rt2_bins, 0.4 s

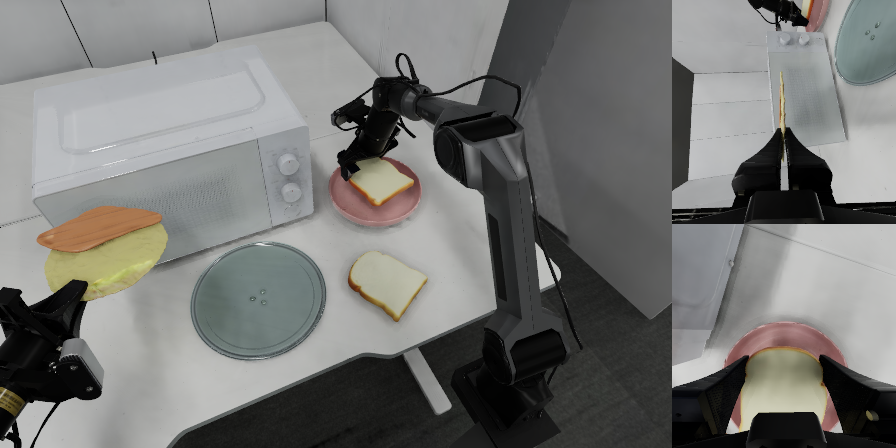R 516 -318 71, 26 11 -96, 32 -95 -2, 90. L 276 208 249, 84 -53 -14, -11 8 -99, 3. Camera -112 21 727, 58 -26 -77, -40 -92 0

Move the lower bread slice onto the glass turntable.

0 108 131 136 128 128 128 29 128 128 128 128 128 128 255
